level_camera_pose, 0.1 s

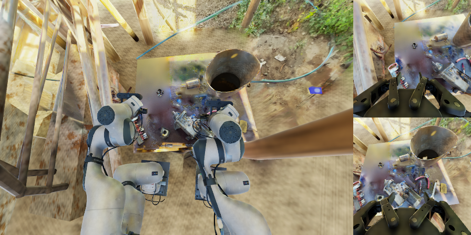R 167 727 267, 5 87 49, 100 -1 -8, 89. L -260 753 322, 4 89 44, 100 -1 -8, 57. Camera 1125, -4 94 34, 100 4 0
R542682317505587549600499492089 L435688330504589544600499492057

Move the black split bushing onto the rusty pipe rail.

L438694339504592538600499492017
